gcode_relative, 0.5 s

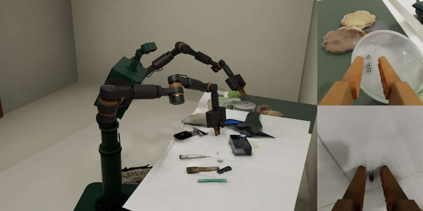R 664 -8 14, 13 -6 -99, -66 -75 -4, 15. L 873 422 127, 55 -47 -69, -65 -76 -1, 16. Base. Head -14 62. Camera 486 -1758 820, -9 93 -34, 99 10 0

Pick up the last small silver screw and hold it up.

T1 G91 G1 X-0.5 Y-2.3 Z1.1 A-0.7 B0.1 C0.4 S8.5
T2 G91 G1 X-2.9 Y-5.1 Z16.3 A0.1 B0.1 C0.0 S16.1
M100 (base) 0.0 0.0 0.2
